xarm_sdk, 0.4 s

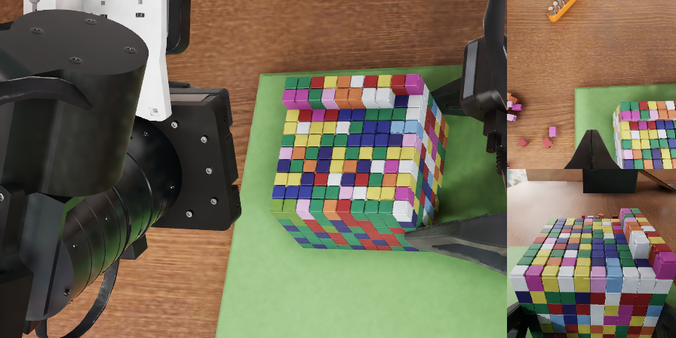R 326 10 28, -2 99 -14, 100 2 0, 81. L 326 121 110, 73 -1 -69, -1 -100 0, 0. Camera 25 -203 698, 37 41 -83, 18 -91 -37
right.set_servo_cartesian([326.4, 10.0, 28.2, -178.7, -82.2, 90.1])
right.set_gripper_position(722)
left.set_servo_cartesian([325.7, 120.7, 109.8, 179.8, -46.6, -0.5])
left.set_gripper_position(0)

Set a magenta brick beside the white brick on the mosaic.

right.set_servo_cartesian([326.3, 9.9, 28.3, -178.4, -82.2, 89.6])
right.set_gripper_position(703)
left.set_servo_cartesian([319.6, 176.3, 106.7, 180.5, -47.8, -4.0])
